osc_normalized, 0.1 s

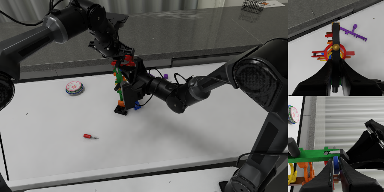R 356 -2 196, 77 64 -1, 1 1 100, 7. L 393 10 227, 54 -27 -80, -44 -90 0, 12. Camera -172 -31 582, 72 -4 -70, -9 -99 -4

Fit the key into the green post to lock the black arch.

[0.002, -0.005, 0.000, 0.000, 0.000, 0.000, 1.00, 0.000, 0.000, 0.000, 0.000, 0.000, 0.000, 1.00]
